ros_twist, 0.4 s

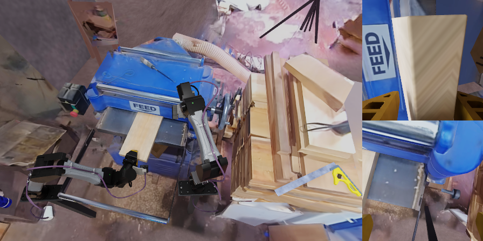R 274 -348 1072, 45 -3 -89, -1 -100 3, 93. L 164 -73 847, 90 -33 -30, -28 10 -95, 45. Camera -287 -276 1894, 54 -4 -84, -4 -100 2

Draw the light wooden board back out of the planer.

right_twist: {linear: {x: 0.000, y: 0.000, z: 0.000}, angular: {x: 0.00, y: 0.00, z: 0.00}}
right_gripper: {position: 0.093}
left_twist: {linear: {x: 0.000, y: -0.001, z: -0.003}, angular: {x: 0.02, y: 0.00, z: -0.01}}
left_gripper: {position: 0.038}
